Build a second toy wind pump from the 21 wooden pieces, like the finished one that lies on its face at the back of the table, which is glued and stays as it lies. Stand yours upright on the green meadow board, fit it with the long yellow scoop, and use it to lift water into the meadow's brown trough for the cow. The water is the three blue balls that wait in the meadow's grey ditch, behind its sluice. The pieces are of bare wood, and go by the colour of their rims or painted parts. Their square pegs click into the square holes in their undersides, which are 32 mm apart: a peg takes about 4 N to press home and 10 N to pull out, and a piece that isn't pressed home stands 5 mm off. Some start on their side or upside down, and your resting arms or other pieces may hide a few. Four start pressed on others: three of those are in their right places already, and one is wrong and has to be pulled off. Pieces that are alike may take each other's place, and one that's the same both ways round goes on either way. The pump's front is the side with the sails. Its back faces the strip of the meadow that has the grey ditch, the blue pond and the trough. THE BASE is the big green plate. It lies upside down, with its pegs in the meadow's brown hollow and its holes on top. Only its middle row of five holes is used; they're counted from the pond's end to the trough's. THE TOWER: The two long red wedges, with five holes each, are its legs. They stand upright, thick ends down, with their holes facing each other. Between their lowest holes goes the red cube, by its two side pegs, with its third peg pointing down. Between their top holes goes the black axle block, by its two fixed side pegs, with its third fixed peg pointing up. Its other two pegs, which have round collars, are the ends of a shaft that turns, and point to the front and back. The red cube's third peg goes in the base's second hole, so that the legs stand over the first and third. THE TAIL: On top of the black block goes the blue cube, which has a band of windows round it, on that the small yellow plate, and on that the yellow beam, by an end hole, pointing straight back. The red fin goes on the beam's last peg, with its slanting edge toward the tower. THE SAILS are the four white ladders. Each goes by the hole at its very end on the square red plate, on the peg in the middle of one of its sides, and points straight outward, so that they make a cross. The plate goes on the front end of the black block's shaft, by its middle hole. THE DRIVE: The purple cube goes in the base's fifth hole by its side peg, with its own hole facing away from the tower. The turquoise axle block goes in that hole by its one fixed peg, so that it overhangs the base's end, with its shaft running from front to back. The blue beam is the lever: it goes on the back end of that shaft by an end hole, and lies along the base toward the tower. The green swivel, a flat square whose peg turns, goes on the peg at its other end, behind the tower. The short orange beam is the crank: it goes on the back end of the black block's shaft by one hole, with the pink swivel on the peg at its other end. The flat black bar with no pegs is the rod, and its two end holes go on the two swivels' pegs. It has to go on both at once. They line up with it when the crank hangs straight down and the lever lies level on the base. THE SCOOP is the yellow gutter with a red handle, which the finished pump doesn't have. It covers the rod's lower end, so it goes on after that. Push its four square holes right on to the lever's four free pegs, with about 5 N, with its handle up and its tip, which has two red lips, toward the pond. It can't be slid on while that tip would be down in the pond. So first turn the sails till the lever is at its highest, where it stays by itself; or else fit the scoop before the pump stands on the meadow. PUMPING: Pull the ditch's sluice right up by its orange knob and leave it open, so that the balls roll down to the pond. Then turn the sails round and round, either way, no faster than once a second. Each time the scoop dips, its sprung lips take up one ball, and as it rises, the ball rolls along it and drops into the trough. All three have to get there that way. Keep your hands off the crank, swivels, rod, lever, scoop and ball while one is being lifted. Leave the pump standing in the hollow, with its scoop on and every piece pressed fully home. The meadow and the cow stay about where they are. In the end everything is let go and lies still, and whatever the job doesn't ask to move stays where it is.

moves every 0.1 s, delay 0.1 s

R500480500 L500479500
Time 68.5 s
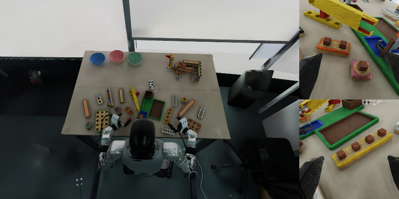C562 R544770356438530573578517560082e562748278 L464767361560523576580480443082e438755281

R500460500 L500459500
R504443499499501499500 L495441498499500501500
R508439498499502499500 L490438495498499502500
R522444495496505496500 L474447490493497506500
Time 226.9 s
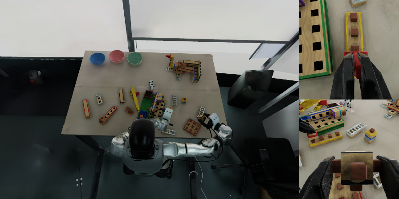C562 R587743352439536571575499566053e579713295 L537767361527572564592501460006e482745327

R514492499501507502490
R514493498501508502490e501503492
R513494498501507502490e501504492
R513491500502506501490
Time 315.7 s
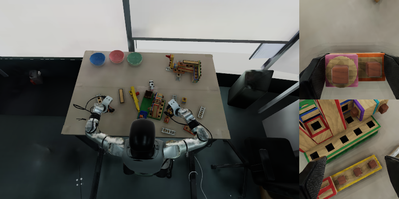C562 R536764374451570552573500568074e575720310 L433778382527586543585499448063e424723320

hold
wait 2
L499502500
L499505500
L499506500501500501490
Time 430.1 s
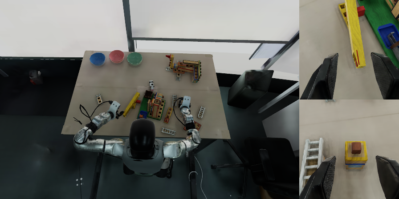C562 R570769395518551584598500480051e568737312 L457752366544565562583497445041e418703301

R498500501
R498500501
R497500501
R498499501
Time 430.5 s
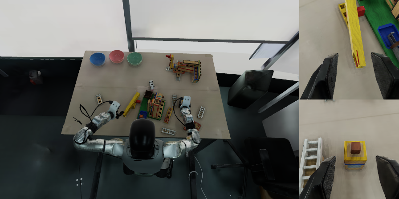C562 R569769395517551584598499480051e568737312 L457752366544565562583497445041e418703301

hold
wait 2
R502509506501500500500
R504518512
R506521513
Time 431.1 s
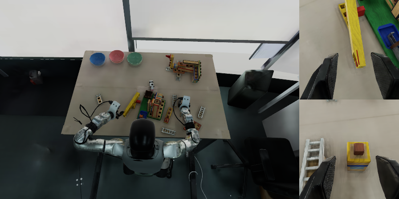C562 R569772397516550585598500481051e566738314 L457752366544565562583497445041e418703301

R507520510501501499500
R506515507
R504512506
R503507504
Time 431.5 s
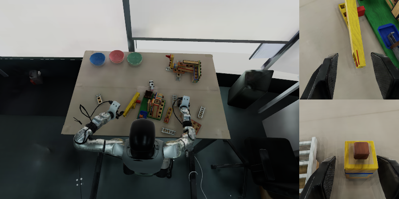C562 R570777401517550585598500480051e563739317 L457752366544565562583497445041e418703301

R501504501
R501501500500500500460
R499500500500500500460
R499501500500500500461
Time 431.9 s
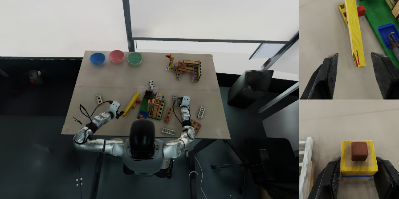C562 R571778401517550585598500480031e562740318 L457752366544565562583497445041e418703301

R499501500500500500469
R499501500500499500469
R499501500500499500469
R500495500
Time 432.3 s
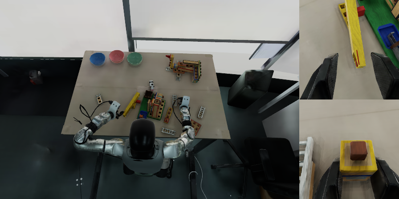C562 R571778401517549585598500480031e562739318 L457752366544565562583497445041e418703301

R500489500
R499481500
R500475500
R499482500
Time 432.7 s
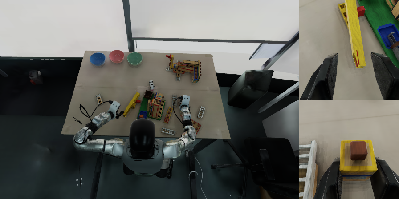C562 R571773401517549585598498482031e563738317 L457752366544565562583497445042e418703301

R499491500
R500497501
R501497501
R501497501
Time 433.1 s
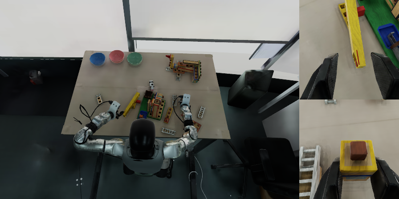C562 R570772401516550585598499482031e565737317 L457752366544565562583497445042e418703301

R501497501
R501497501
R501498500
hold
hold
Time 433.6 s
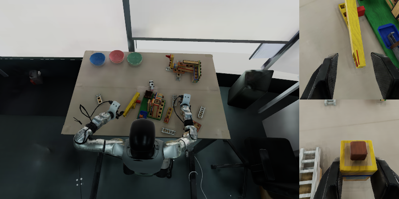C562 R570771401516549586598500482031e565737317 L457752366544565562583497445042e418703301

hold
hold
R490489495499493500490
R480477491500486500490
R470468487500479500490
